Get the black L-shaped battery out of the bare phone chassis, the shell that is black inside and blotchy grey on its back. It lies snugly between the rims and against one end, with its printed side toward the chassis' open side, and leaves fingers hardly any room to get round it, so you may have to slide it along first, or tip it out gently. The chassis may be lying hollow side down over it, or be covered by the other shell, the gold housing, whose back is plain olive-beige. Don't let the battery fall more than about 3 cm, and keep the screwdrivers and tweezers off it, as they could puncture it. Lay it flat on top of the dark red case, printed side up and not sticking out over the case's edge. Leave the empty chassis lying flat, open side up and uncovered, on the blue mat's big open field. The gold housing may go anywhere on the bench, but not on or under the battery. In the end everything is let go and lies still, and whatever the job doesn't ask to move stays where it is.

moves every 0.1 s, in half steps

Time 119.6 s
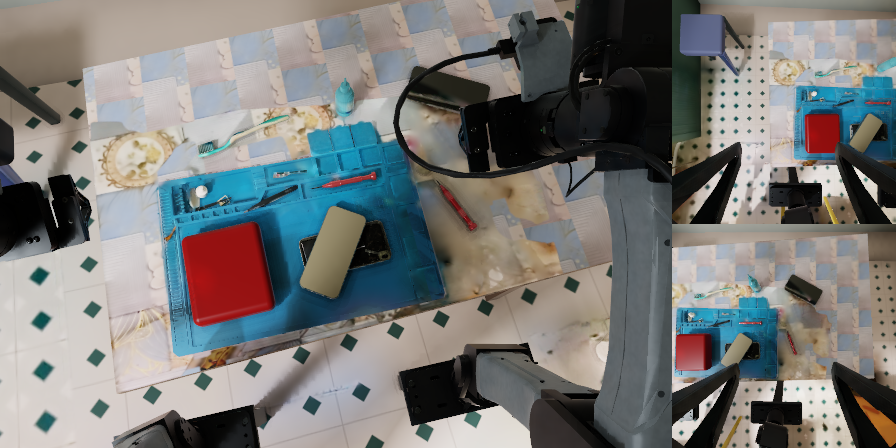C572 R548625318490588546598500522098 L418627293490589544597499524098

R481522493496506499500
R462544485492512501500
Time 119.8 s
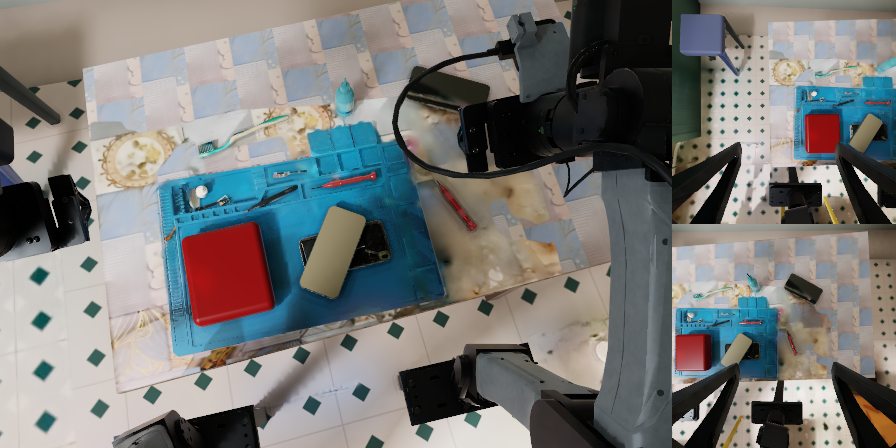C572 R547627318491589544598500521098 L418627293490589544597499524098

R449562477490518500500
R464538483498518502500
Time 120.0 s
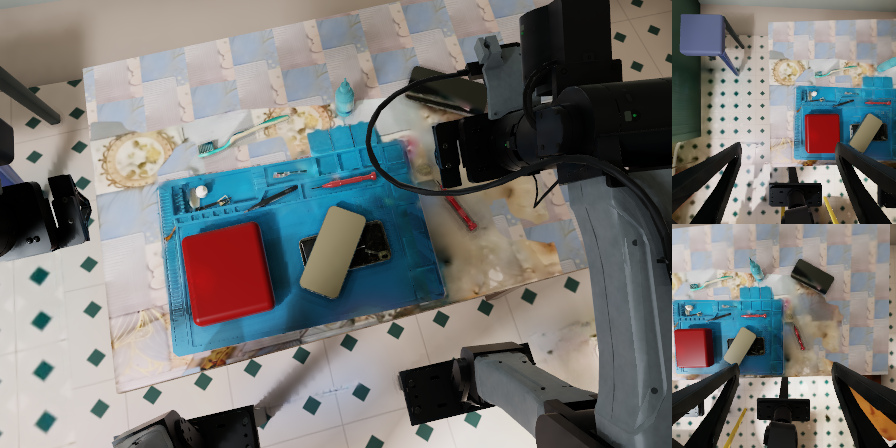C572 R541634315491592539598501521098 L418627293490589544597499524098

R470532487500524500500
R465534490502528500500
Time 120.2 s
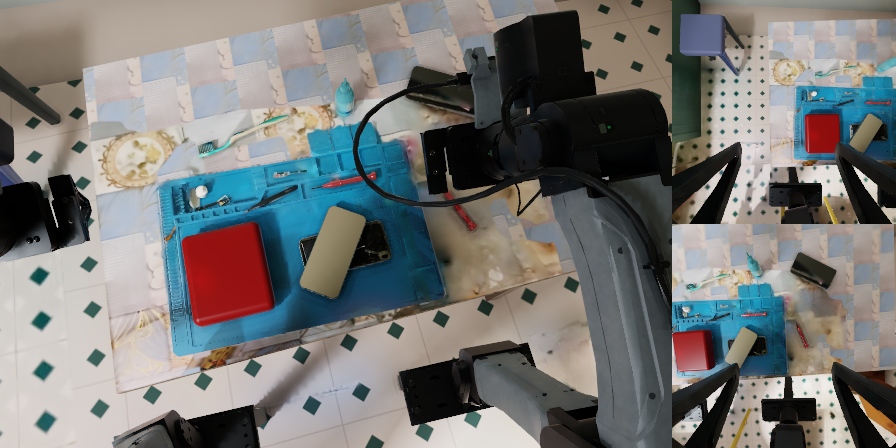C572 R539636314493592539599501516098 L418627293490589544597499524098

R450550483498528502500
R466538488498524502500
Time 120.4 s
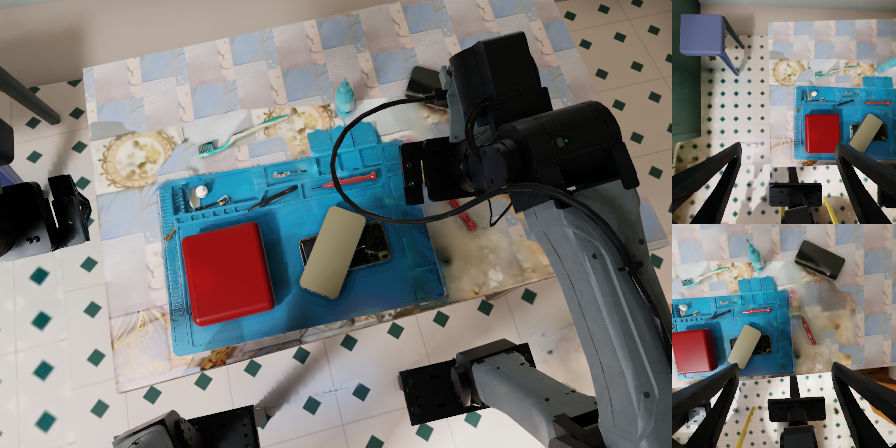C572 R534642312495593536599501513098 L418627293490589544597499524098

R469536490500528502500
R465538490500528502500
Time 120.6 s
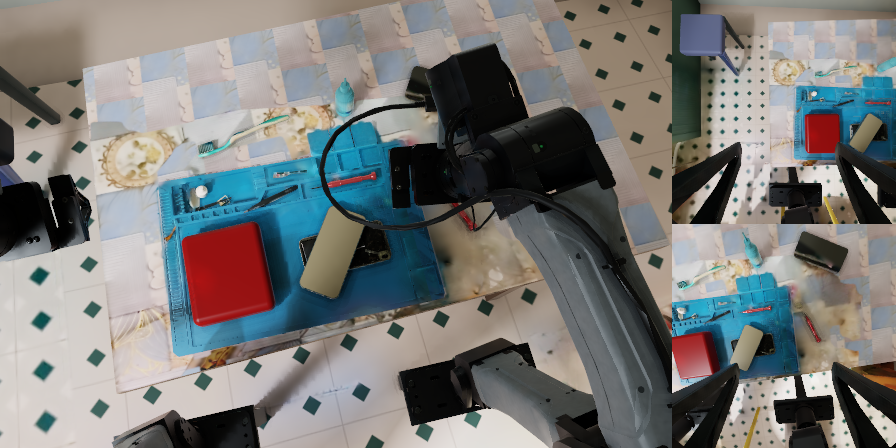C572 R531645311497594535600501508098 L418627293490589544597499524098

R453554481496528501500
R468538488498524502500
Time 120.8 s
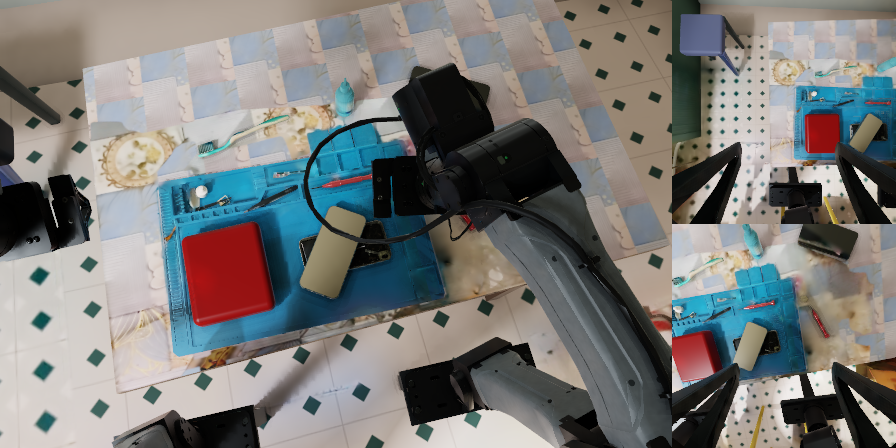C572 R527649308498595533600501504098 L418627293490589544597499524098

R467540490498526500500
R463548491496528499500
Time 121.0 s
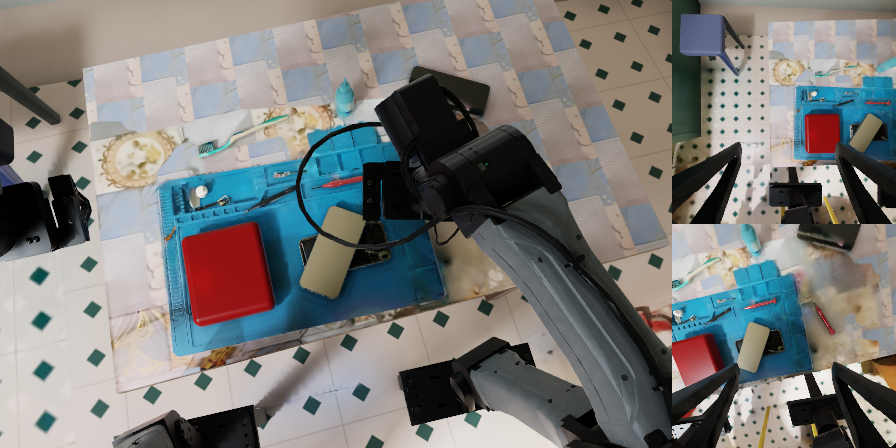C572 R526651308499595532600502500098 L418627293490589544597499524098

R452564483492528499500
R466550488494524499500
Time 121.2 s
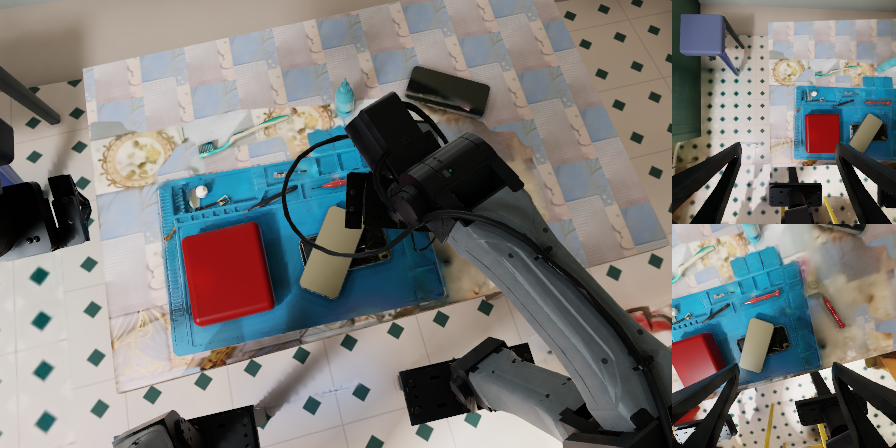C572 R520657305501596528600501495098 L418627293490589544597499524098

R467548490496526499500
R461548489496526499500
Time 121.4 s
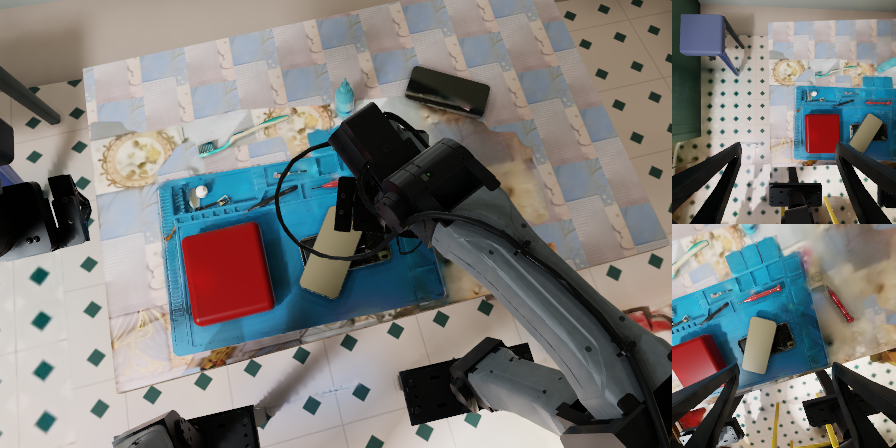C572 R517661304502596527599501489098 L418627293490589544597499524098

R453562481494526499500
R466550486494522497500
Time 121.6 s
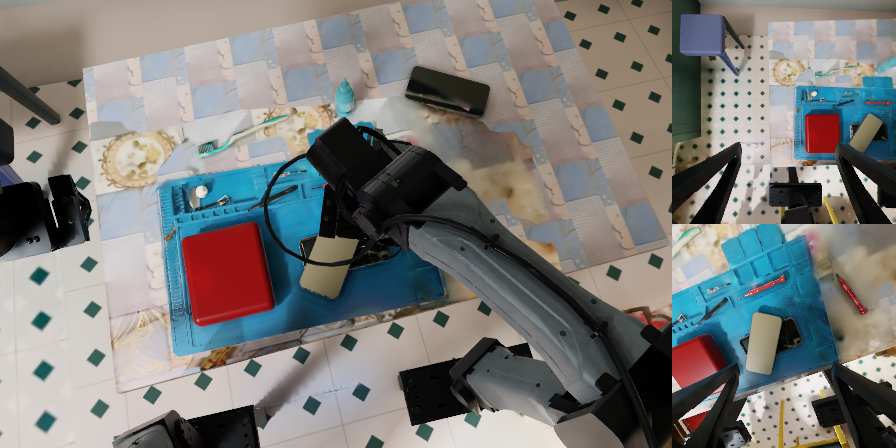C572 R513666302503597524599500485098 L418627293490589544597499524098

R466548486496524499500
R462550487496524499500
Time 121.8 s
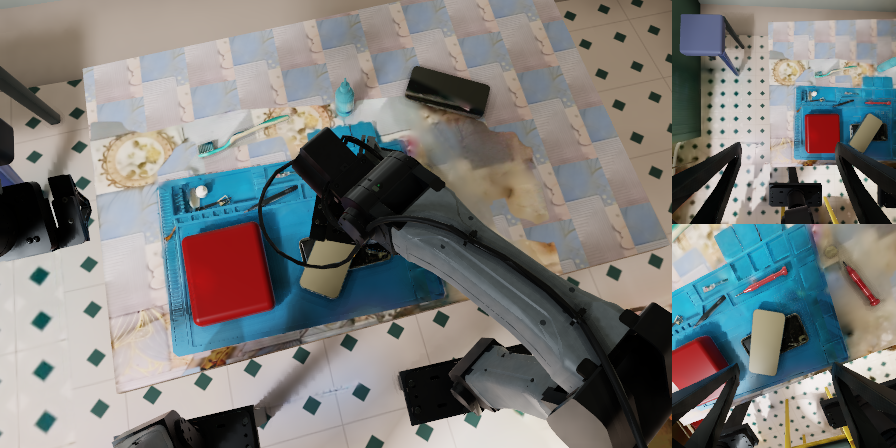C572 R510669302504597523598501480098 L418627293490589544597499524098

R456560482492524499500
R466550484492520497500
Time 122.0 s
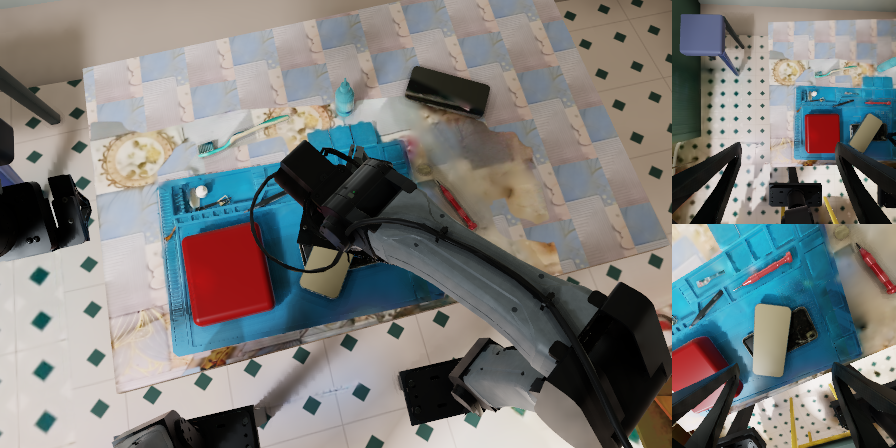C572 R507673300505598521597500477098 L418627293490589544597499524098

R472542485494520497500
R474534485496518499500
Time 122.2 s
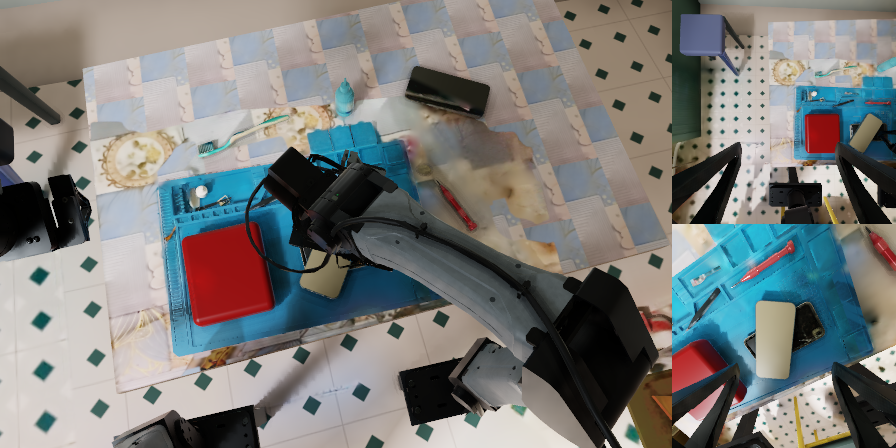C572 R504676300506598519596499473098 L418627293490589544597499524098

R477536482494514499500
R481534482494512497500
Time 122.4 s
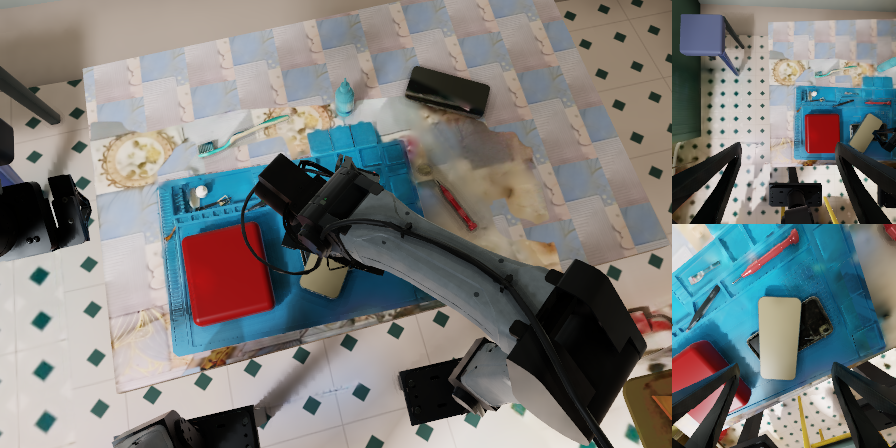C572 R501679299506598518595500469098 L418627293490589544597499524098

R487528483494510497500
R489524484494510497500
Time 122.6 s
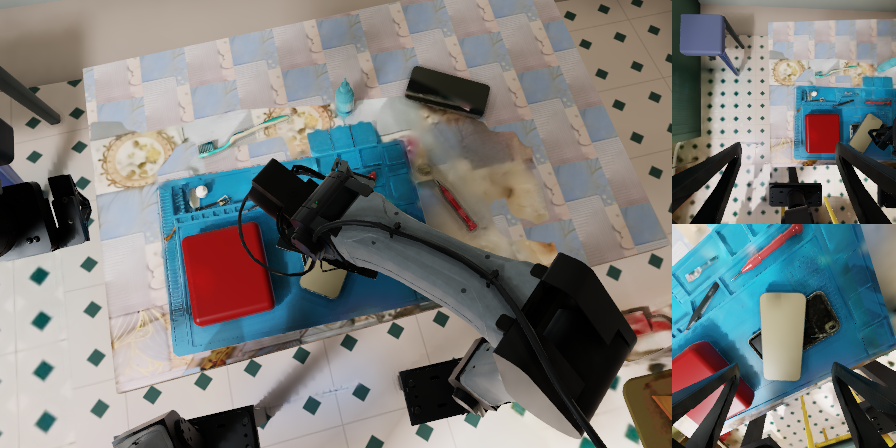C572 R500681299506598518594500467098 L418627293490589544597499524098

R493522484494508497500
R495520485494506497500
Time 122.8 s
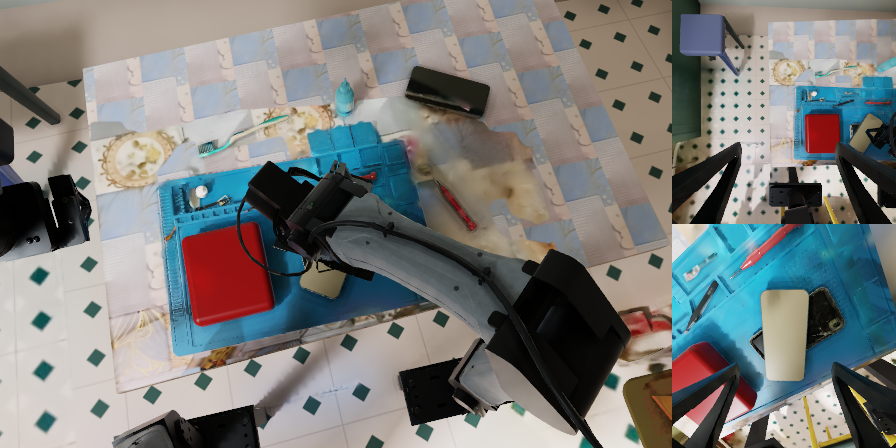C572 R498682298506598517594501465098 L418627293490589544597499524098

R495520485493506495500
R495522483493506495500
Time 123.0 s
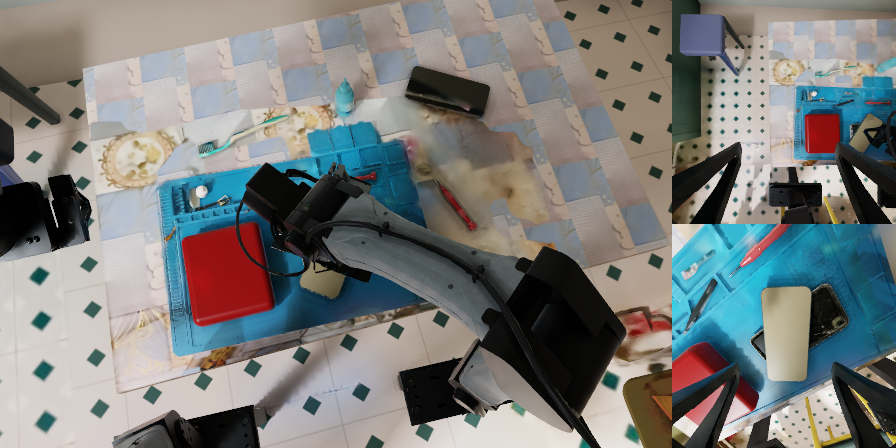C572 R498683298506598517593501464098 L418627293490589544597499524098

R499518486495504495500
R500510488497502495500
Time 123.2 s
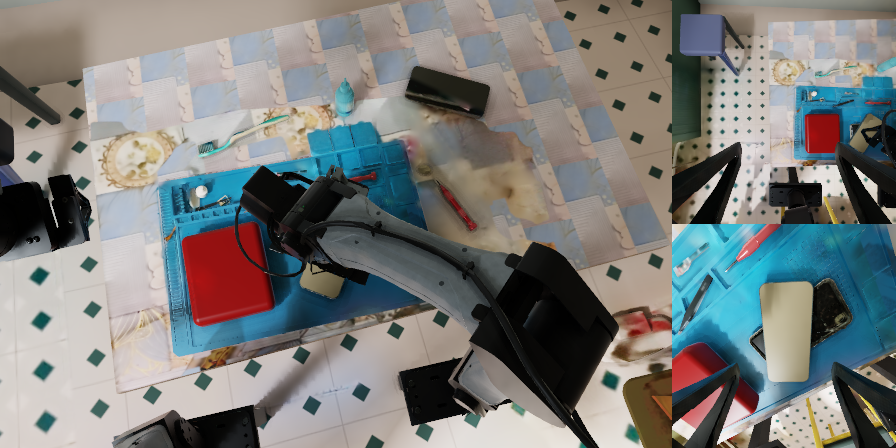C572 R497684297506599515593500463098 L418627293490589544597499524098

R504506489
R506506489497500495500
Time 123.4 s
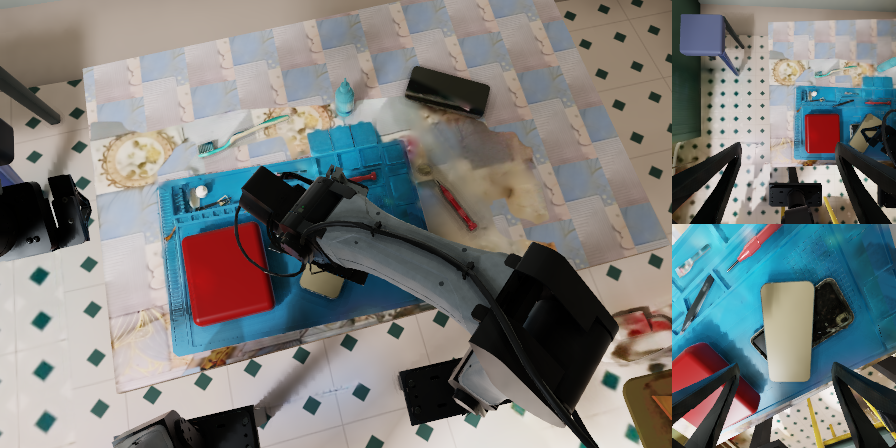C572 R497684298506599516593500463098 L418627293490589544597499524098

R506506489497500495500
R508506489495500493500
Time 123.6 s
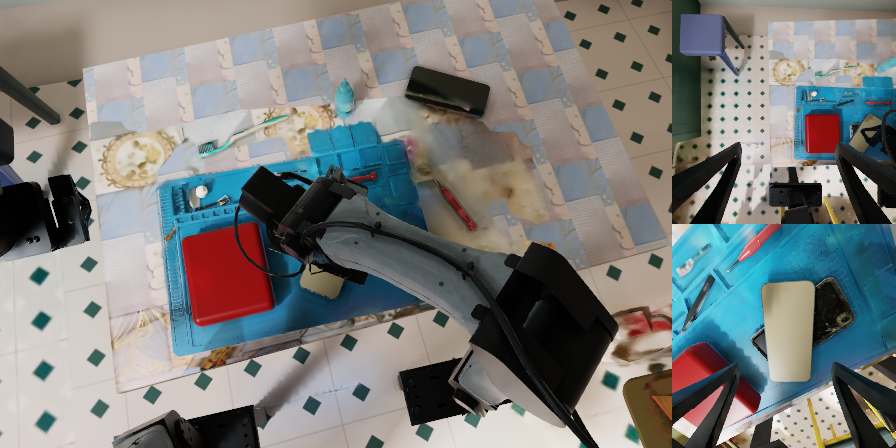C572 R497684297506599516593501463098 L418627293490589544597499524098

R508506489495500493500
R508504489497500495500
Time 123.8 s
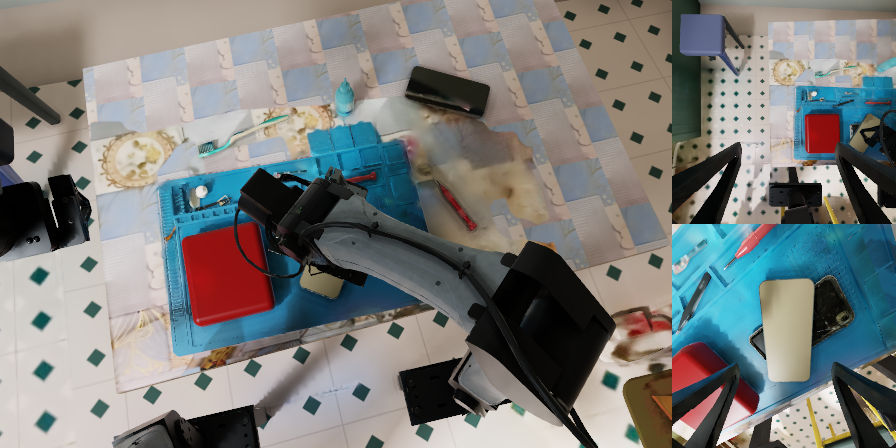C572 R497685297507599515593499463098 L418627293490589544597499524098

R507500493
R505500495
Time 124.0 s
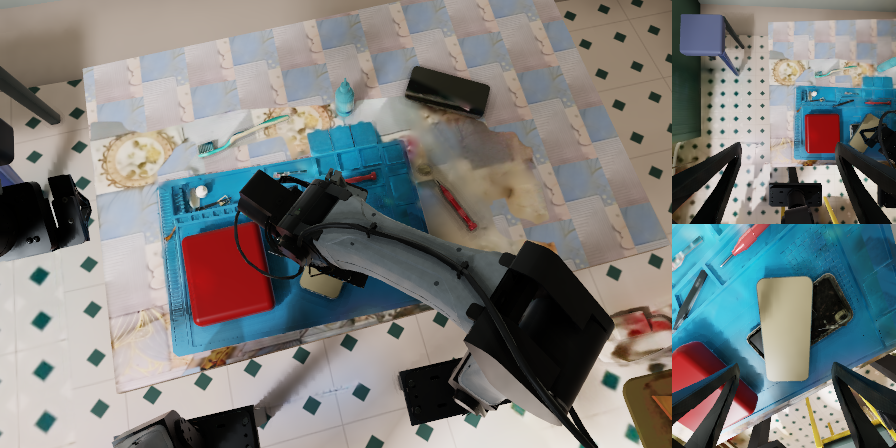C572 R497685296508599514593498463098 L418627293490589544597499524098

R505498497
hold
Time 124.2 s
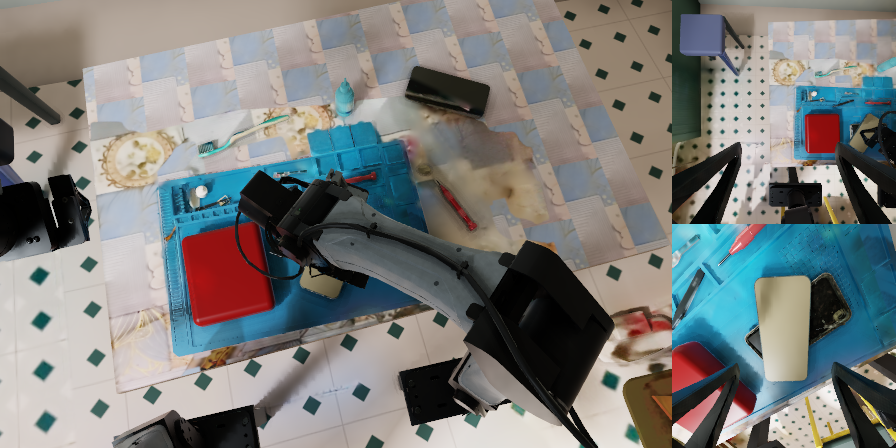C572 R497685296508599514593498463098 L418627293490589544597499524098

hold
hold
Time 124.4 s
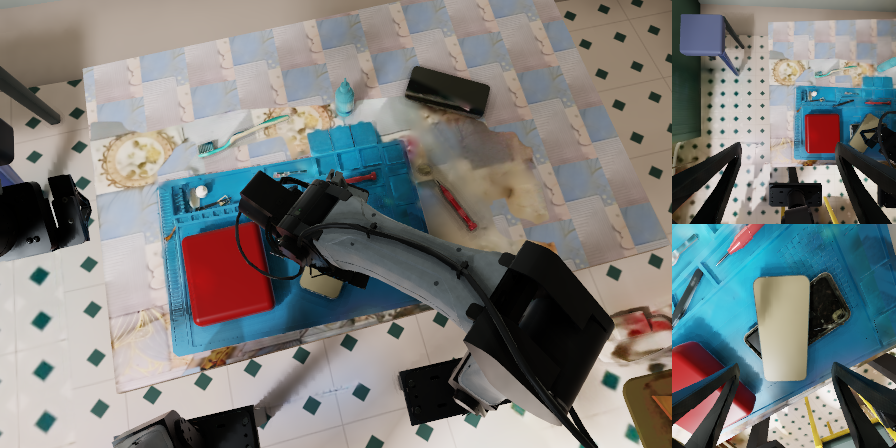C572 R498685296509599514593497463098 L418627293490589544597499524098

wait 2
R502514511491498505492
R503528517482498507492
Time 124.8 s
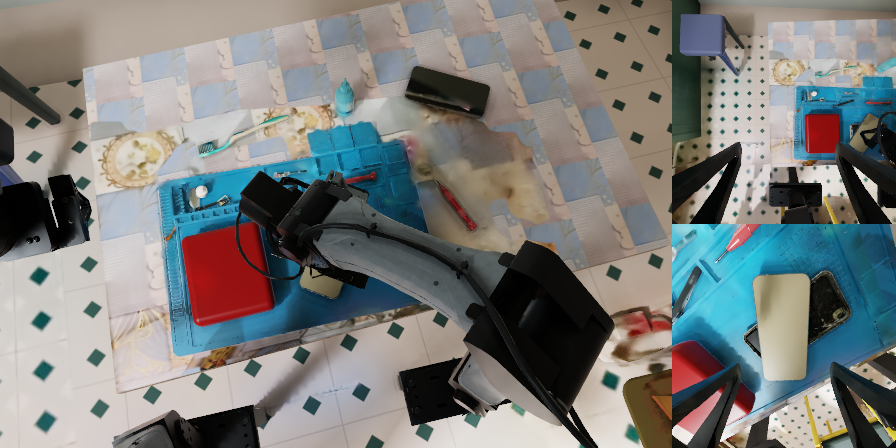C572 R498686296508599512593497463093 L418627293490589544597499524098

R501534518480498509495
R501540518482498507500
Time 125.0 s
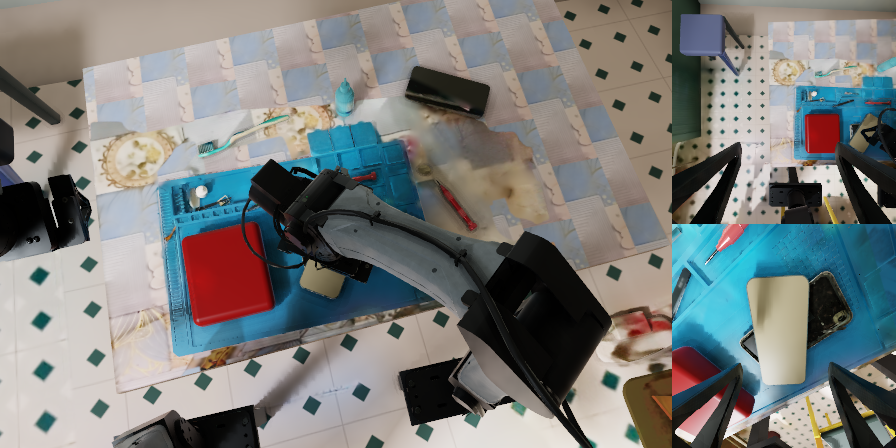C572 R499687297507599508592497462091 L418627293490589544597499524098

R494540513486494508500
R494536511489494506500
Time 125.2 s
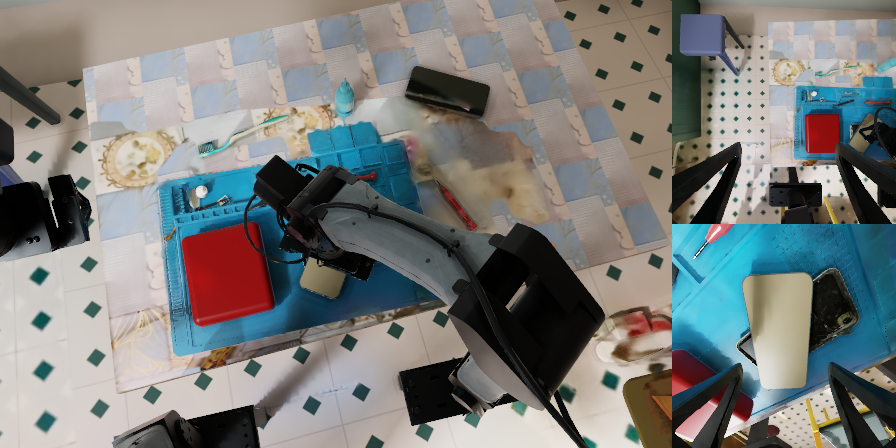C572 R499690297505600504593497463091 L418627293490589544597499524098

R494532513491496506500
R496530513493496505500
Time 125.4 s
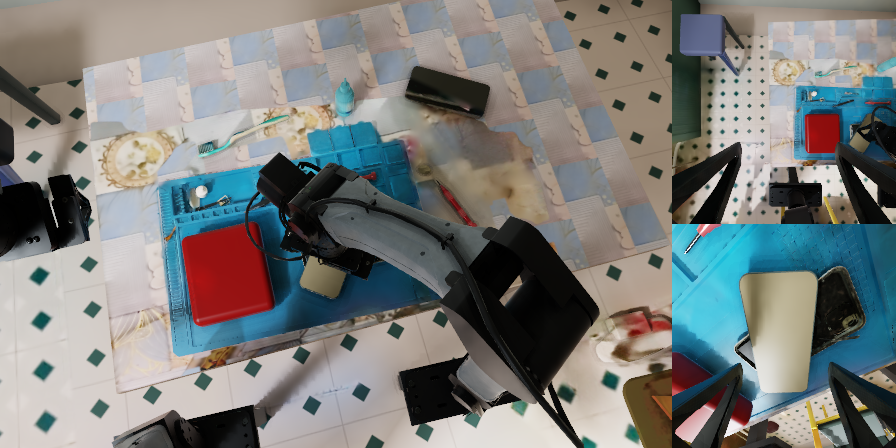C572 R499692298504600502593497464091 L418627293490589544597499524098

R496528511495498503500
R496530509
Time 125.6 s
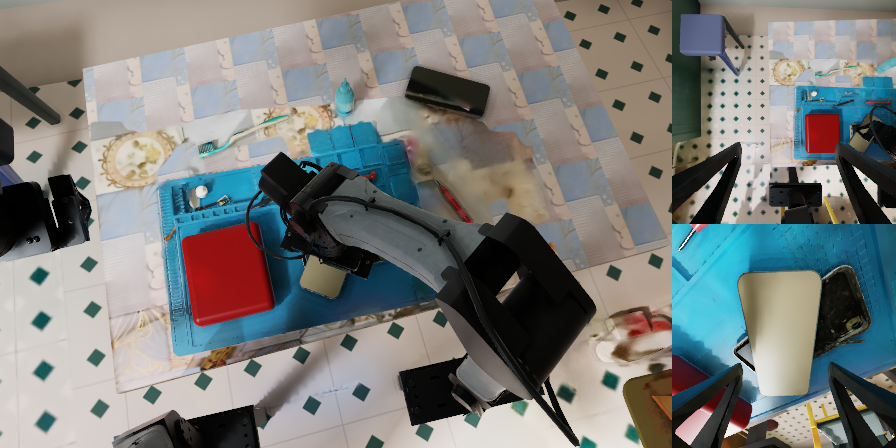C572 R499693298504600501593497464091 L418627293490589544597499524098

R496530509
R498524510
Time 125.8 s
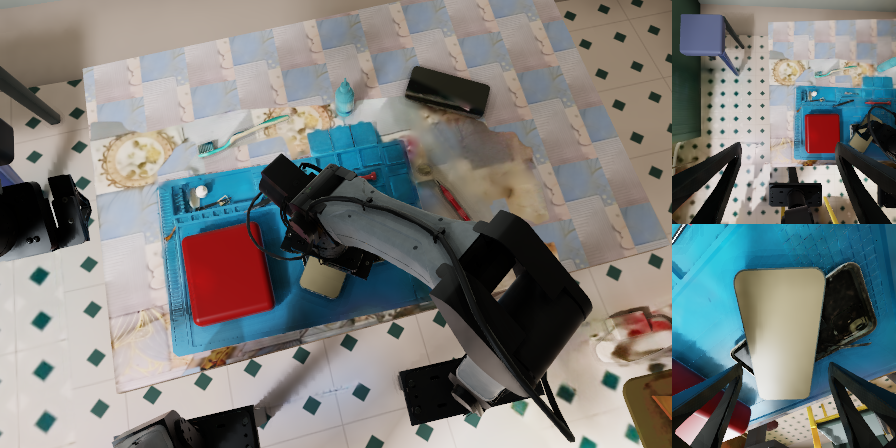C572 R499694298504600500593497464091 L418627293490589544597499524098

R498518510
R498514512
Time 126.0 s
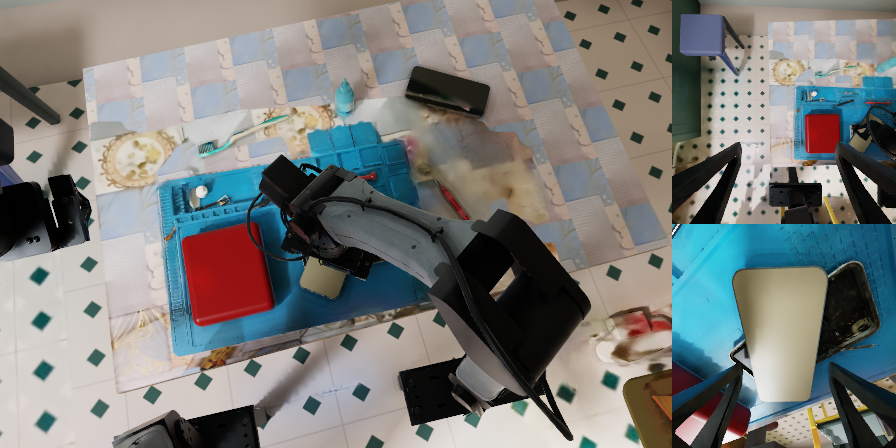C572 R498695298503600500593497464091 L418627293490589544597499524098

R498512510
R498512510
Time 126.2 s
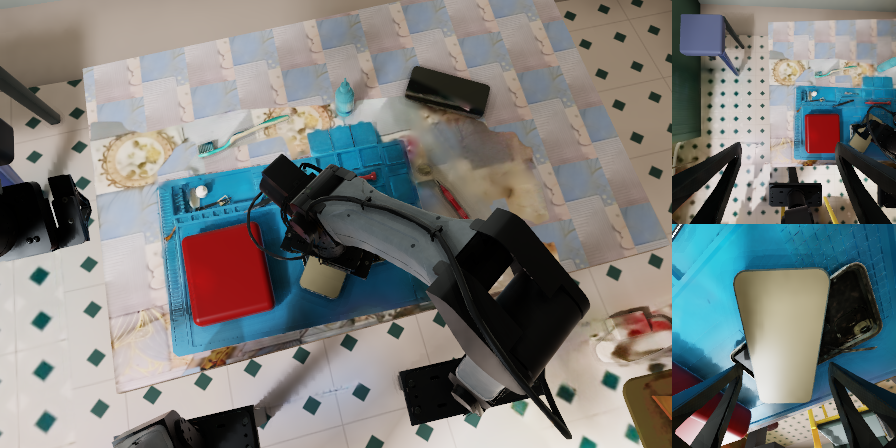C572 R498696298503600500593497464091 L418627293490589544597499524098

R499510508
R499506506
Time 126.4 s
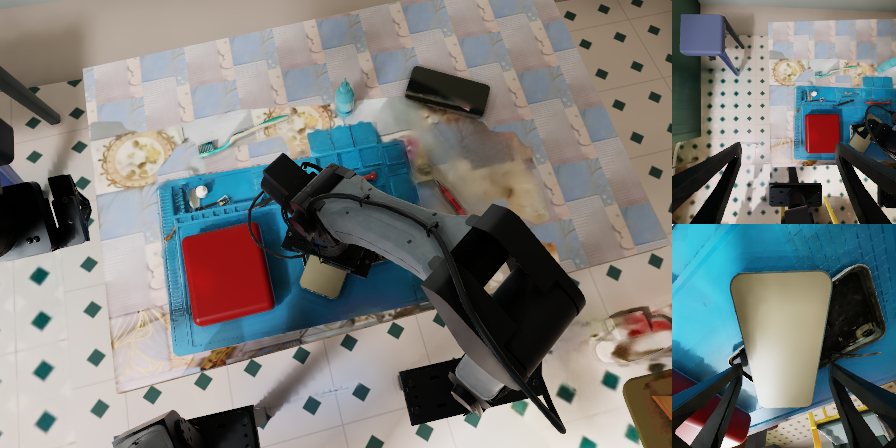C572 R499697299503600500593497464091 L418627293490589544597499524098

hold
hold
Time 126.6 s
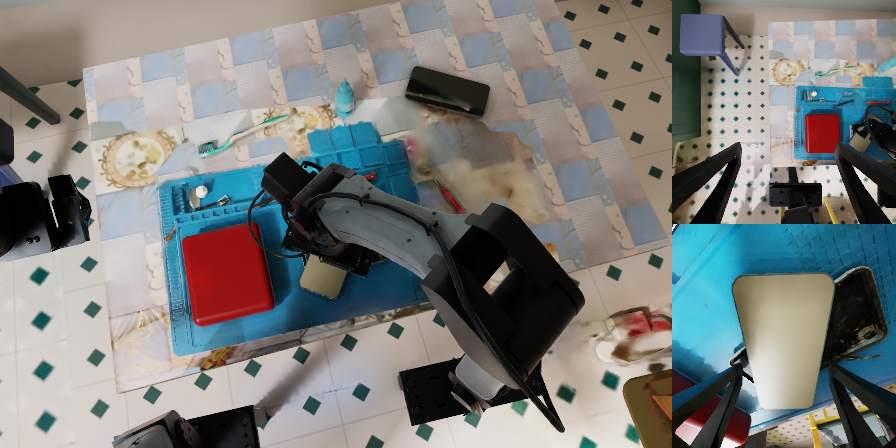C572 R498697299503600500593497464091 L418627293490589544597499524098

hold
hold
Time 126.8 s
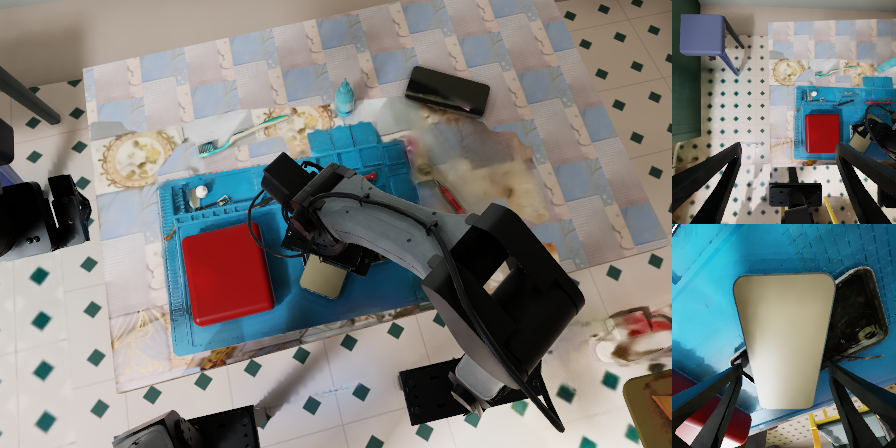C572 R498697299503600500593497464091 L418627293490589544597499524098

R500500500500500502469 L524518502498514502500
R500500500500500502469 L550536505498526502500
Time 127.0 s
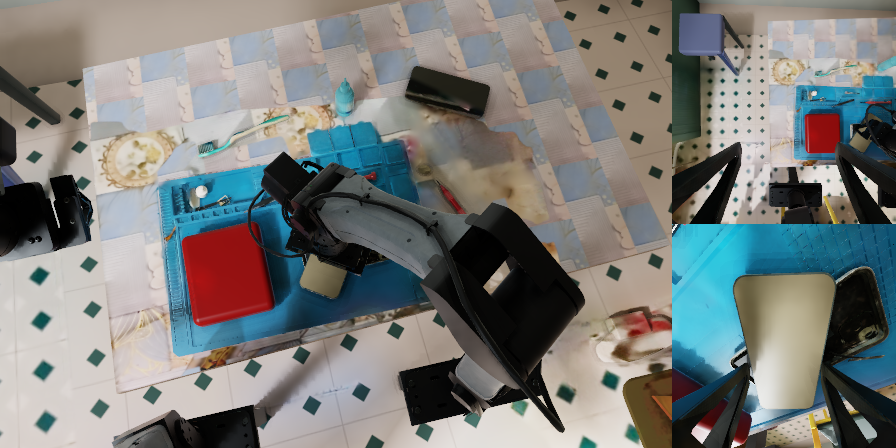C572 R498697299503600500593498464071 L419629293492590543598499521098

R500500500500500500485 L546532504498524502500
R500500498500500500494 L552526505501528504500
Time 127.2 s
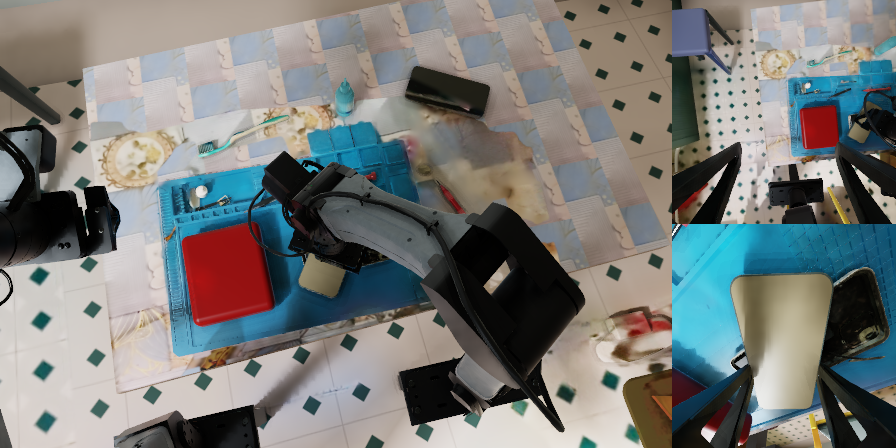C572 R498697299502600500593498464067 L424633293495591541599499514098

R500500498500500500494 L553524509503532507500
R500500498500500500493 L544522506503526505500
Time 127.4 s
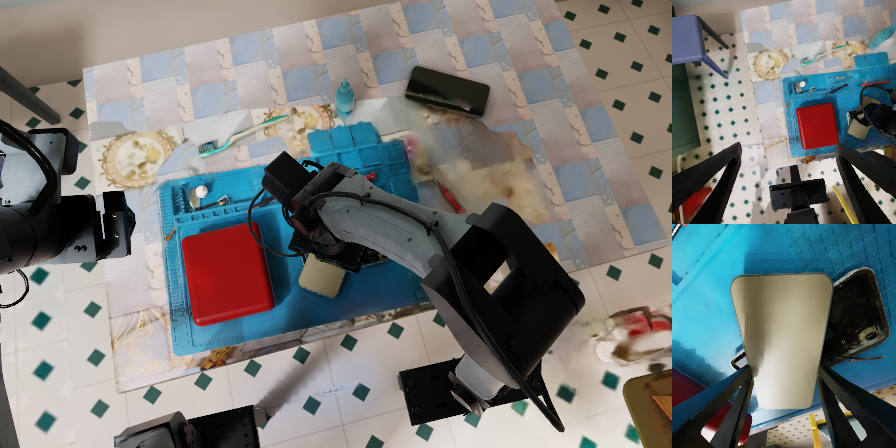C572 R498697299502600500593498464067 L429636294498591541600499506098

R500478498 L550526507501530504500
R500460498500500500504 L553530509501532504500
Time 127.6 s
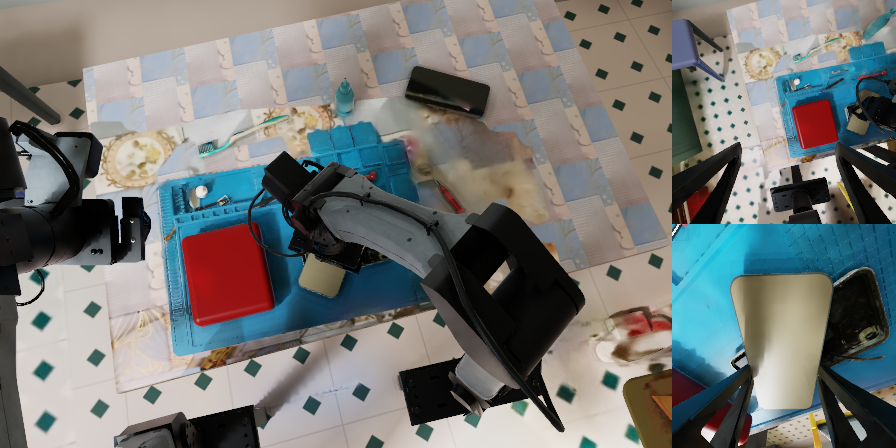C572 R498697299503600499593497464067 L432639294500591540600500499098

R500458498 L546522506501528504500
R511448506500498502490 L550526507501530504500
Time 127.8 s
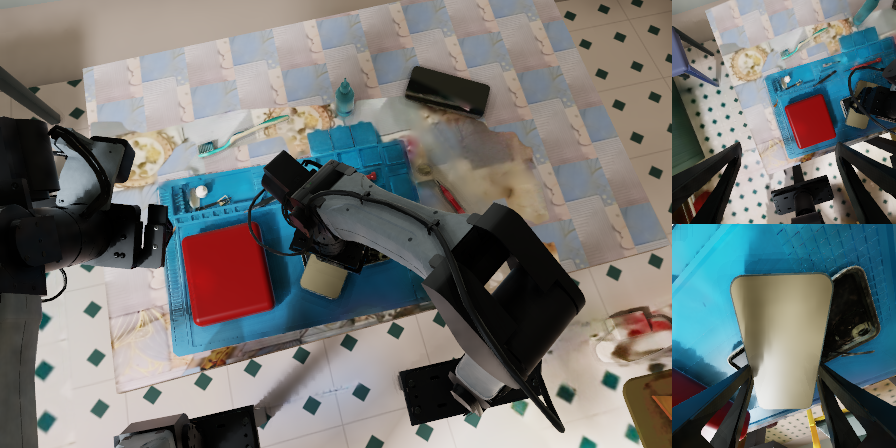C572 R499695299504600498593496465067 L437642295503592539600500490098

R526442513 L554528508503532505500
R524448512504498503504 L544524504503526505500
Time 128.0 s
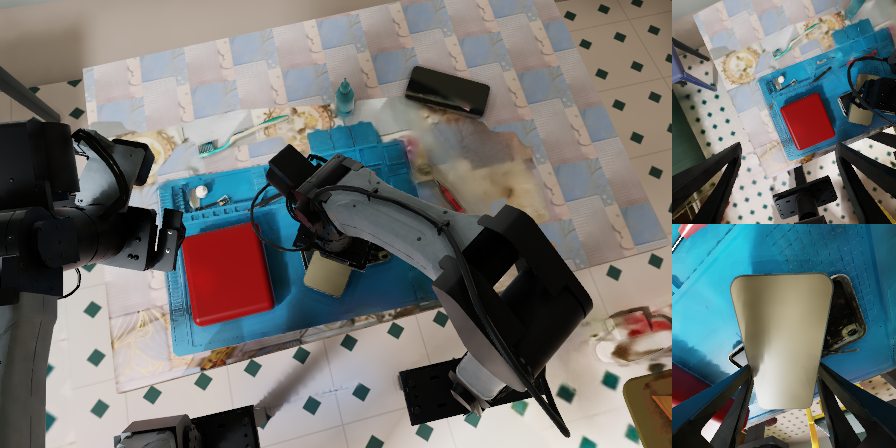C572 R501693300504600498593496464067 L441645295506592538598501482098

R541458520504496503500 L544524506501526504500
R557468524504492503500 L541520507504526503500
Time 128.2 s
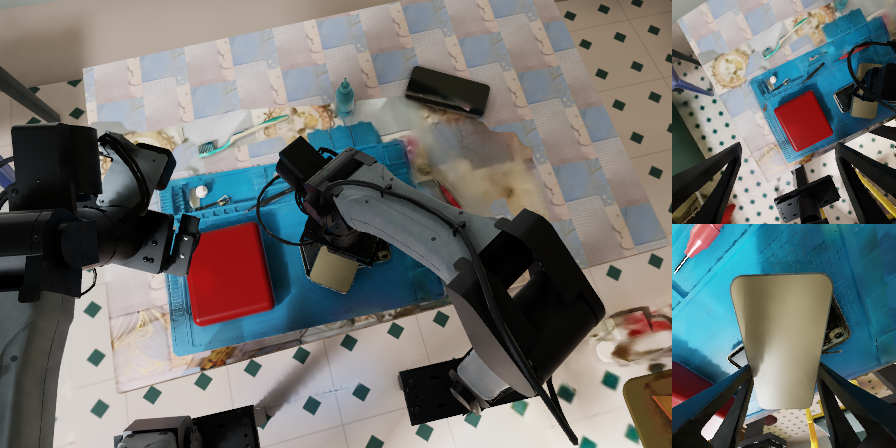C572 R504691301503600498593496464067 L444647295508593537597502476098

R568474526504492503490 L546524506502528502500
R581482525504490501490 L550530505502528502500
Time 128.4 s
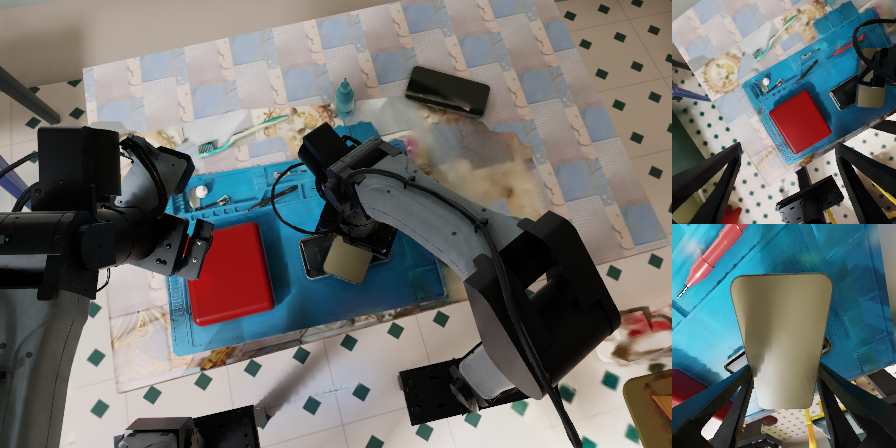C572 R509690304502600498593497464067 L447649296509593536596502471098

R582486521502486500504 L550530507502528502500
R583488523502484500500 L549532509500530502500
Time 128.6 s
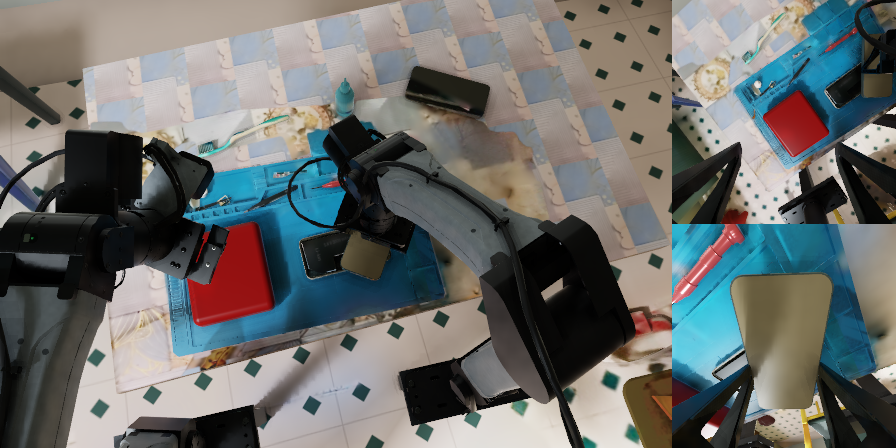C572 R517690306502600498594497465067 L452652296512593535592503462098

R558488518504486501500 L533522508500520502500
R556488518504486501490 L535524508500522502500
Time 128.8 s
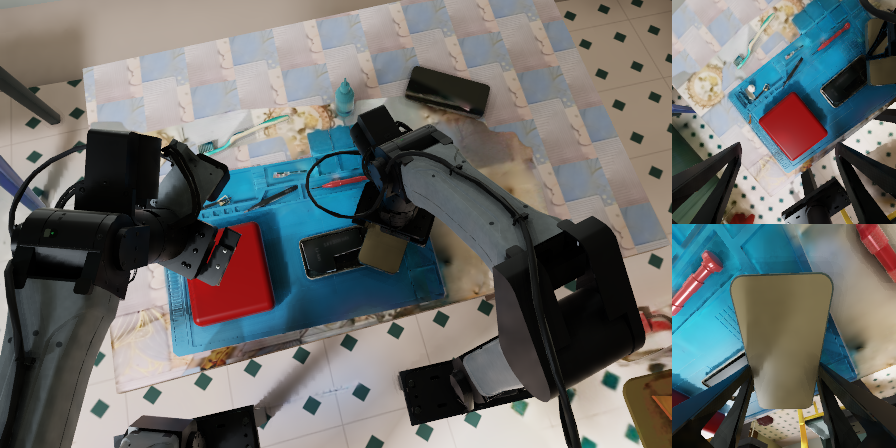C572 R523690308502600497594497466067 L455654297513593534590503457098

R562488519504486501490 L541530507498524502500
R577488526504486501504 L550536507496528501500
